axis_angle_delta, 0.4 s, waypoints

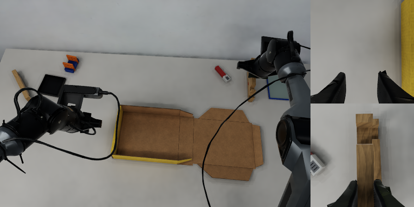R 521 -329 86, 32 -2 -95, -10 -99 -1, 14. L 289 194 136, 31 -3 -95, -5 -100 2, 30. Camera 14 -31 821, 45 3 -89, 6 -100 0

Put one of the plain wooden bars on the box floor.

right position: -0.7 6.3 1.0; rotation: -0.47 -0.88 -0.12 1.4; gripper: 0.0
left position: -1.3 5.2 1.5; rotation: 0.16 -0.82 -0.55 1.0; gripper: 3.0
